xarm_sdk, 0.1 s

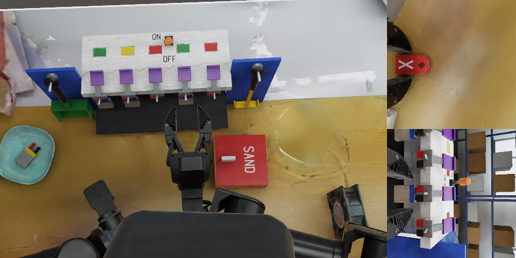R 392 3 194, 98 2 -21, 1 -100 -1, 45. L 131 143 13, 0 0 -100, 50 -87 0, 41. Camera 96 1 1104, 27 -1 -96, -4 -100 0
right.set_servo_cartesian([392.2, 3.4, 193.7, -177.8, -77.7, -1.3])
right.set_gripper_position(361)
left.set_servo_cartesian([130.8, 142.8, 13.3, -179.9, -0.2, 29.9])
left.set_gripper_position(328)

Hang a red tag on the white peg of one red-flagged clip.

right.set_servo_cartesian([392.2, 3.4, 193.7, -177.8, -77.6, -1.4])
right.set_gripper_position(368)
left.set_gripper_position(0)
